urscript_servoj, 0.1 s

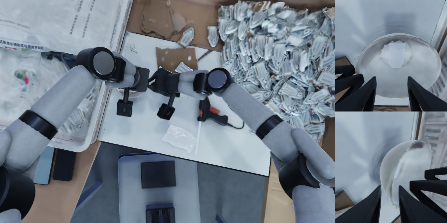R joints -47 26 -62 -69 -54 -39 -13, 483 14 60, 15 69 -71, 15 70 70, 22. L joints -59 21 -64 -67 -66 -57 -46, 493 67 76, 12 -2 -99, 21 98 1, 39. Camera 322 9 769, 10 -6 -99, -6 -100 6
servoj([-0.8124, 0.4564, -1.0876, -1.2001, -0.9360, -0.6834, -0.2356]) # right
rq_move(193) # right
servoj([-1.0352, 0.3695, -1.1151, -1.1780, -1.1511, -0.9872, -0.8019]) # left
rq_move(143) # left

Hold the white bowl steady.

servoj([-0.8108, 0.4529, -1.0886, -1.2002, -0.9353, -0.6777, -0.2380]) # right
rq_move(207) # right
servoj([-0.9864, 0.3340, -1.1062, -1.1321, -1.2350, -0.9842, -0.7533]) # left
